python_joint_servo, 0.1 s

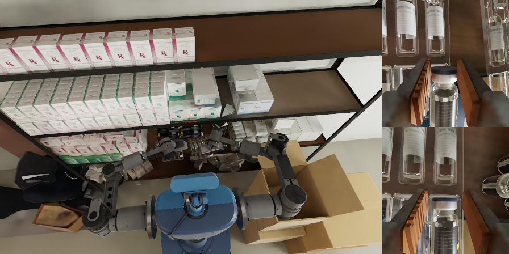R joints -10 84 -69 59 78 57, 460 -143 51, 39 -4 -92, 14 -98 11, 26. L joints 6 87 -73 -72 69 -76, 463 57 75, 30 -24 -92, 3 -96 26, 19. Camera -175 25 1278, 56 -4 -83, -9 -100 -1
right.servo_j([-0.170, 1.465, -1.202, 1.035, 1.361, 0.992])
right.gripper.move(0.026)
left.servo_j([0.109, 1.522, -1.273, -1.251, 1.201, -1.334])
left.gripper.move(0.019)

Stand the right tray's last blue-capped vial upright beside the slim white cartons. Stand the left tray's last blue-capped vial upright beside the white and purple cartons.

right.servo_j([-0.177, 1.471, -1.181, 1.041, 1.356, 0.977])
right.gripper.move(0.024)
left.gripper.move(0.015)
